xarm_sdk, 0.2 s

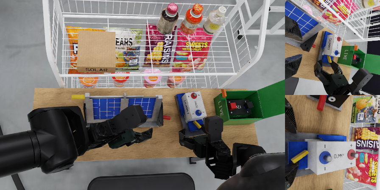R 308 -128 -67, 61 8 -79, 14 -99 1, 70. L 295 68 78, 27 -70 -67, -93 -36 1, 32. Camera 133 204 854, 31 -15 -94, -5 -99 14
right.set_servo_cartesian([308.4, -127.9, -67.4, 179.5, -38.2, 8.3])
right.set_gripper_position(665)
left.set_servo_cartesian([295.0, 67.8, 77.8, 179.3, -48.2, -68.1])
left.set_gripper_position(302)

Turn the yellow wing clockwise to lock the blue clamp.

right.set_servo_cartesian([304.2, -120.5, -65.3, 180.0, -38.2, 8.2])
right.set_gripper_position(664)
left.set_servo_cartesian([294.9, 67.7, 78.0, 179.4, -48.1, -68.2])
left.set_gripper_position(307)
